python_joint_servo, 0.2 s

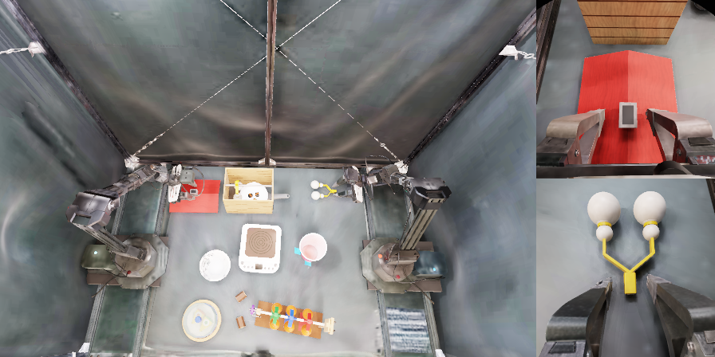R joints -87 19 40 67 55 -141, 309 -294 19, -1 75 -66, 100 1 -1, 31. L joints 80 2 45 -50 46 114, 276 296 47, 1 -58 -81, -100 -2 0, 50. Camera -226 7 1233, 43 -1 -90, 2 -100 2
right.servo_j([-1.522, 0.337, 0.693, 1.178, 0.965, -2.453])
right.gripper.move(0.031)
left.servo_j([1.397, 0.037, 0.784, -0.869, 0.804, 1.993])
left.gripper.move(0.050)

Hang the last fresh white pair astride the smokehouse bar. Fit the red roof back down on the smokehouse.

right.servo_j([-1.521, 0.338, 0.694, 1.179, 0.965, -2.458])
right.gripper.move(0.032)
left.servo_j([1.400, 0.038, 0.781, -0.861, 0.813, 1.989])
